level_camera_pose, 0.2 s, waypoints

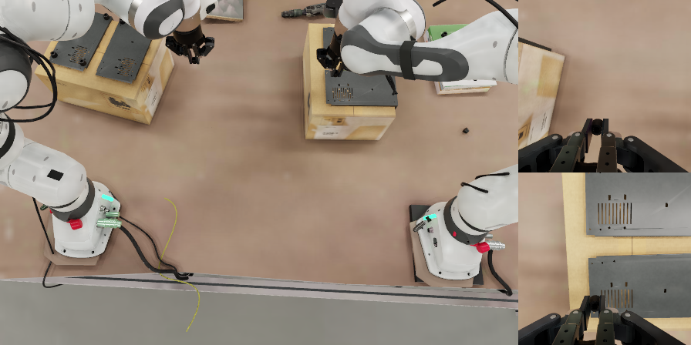R 218 959 621, -2 100 2, 100 2 -1, 16. L -176 1015 698, 1 100 1, 100 -1 -3, 16. Camera 1205, 1 94 33, 100 -1 0
R554740405498600502600502499016 L456754424501600501600499497016

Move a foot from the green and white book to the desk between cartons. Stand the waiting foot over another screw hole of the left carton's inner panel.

R542742403500600500600500497000 L452750429500600500600500497001
